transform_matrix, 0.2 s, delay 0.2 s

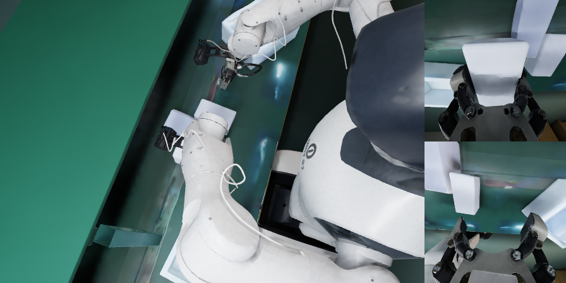R 394 -291 188, 23 2 -97, 9 -100 0, 120. L 411 7 165, 22 -1 -98, -4 -100 0, 85. Camera 285 204 1091, 8 -26 -96, -95 -30 0
right matrix: 0.970 0.091 0.227 0.394 0.089 -0.996 0.019 -0.291 0.228 0.002 -0.974 0.188; gripper: 0.120
left matrix: 0.975 -0.043 0.216 0.411 -0.042 -0.999 -0.011 0.007 0.217 0.001 -0.976 0.165; gripper: 0.085

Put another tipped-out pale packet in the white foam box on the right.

right matrix: 0.970 0.090 0.227 0.394 0.088 -0.996 0.018 -0.291 0.228 0.002 -0.974 0.188
left matrix: 0.978 -0.051 0.204 0.405 -0.048 -0.999 -0.016 0.004 0.205 0.006 -0.979 0.165; gripper: 0.075
